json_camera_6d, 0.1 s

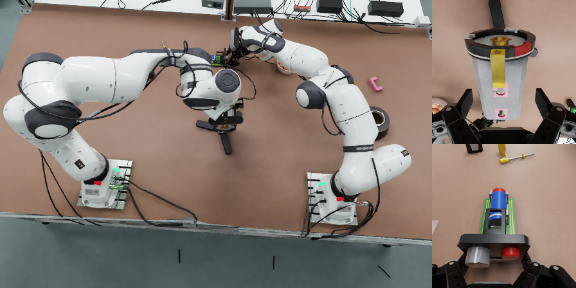R 46 -452 1524, -68 23 69, 5 -93 37, 78. L 29 -142 1133, -1 10 99, -100 4 -2, 88. Camera 1276, 1 -36 -93
{"right": {"position": [0.046, -0.452, 1.524], "rotation": [-0.728, -0.286, -0.623, 0.052, -0.929, 0.366], "gripper": 0.078}, "left": {"position": [0.029, -0.142, 1.133], "rotation": [0.046, 0.994, -0.100, -0.999, 0.044, -0.016], "gripper": 0.088}}

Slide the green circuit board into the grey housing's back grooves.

{"right": {"position": [0.046, -0.452, 1.524], "rotation": [-0.729, -0.287, -0.622, 0.053, -0.929, 0.366], "gripper": 0.037}, "left": {"position": [0.033, -0.144, 1.139], "rotation": [0.043, 0.993, -0.106, -0.999, 0.041, -0.028], "gripper": 0.088}}
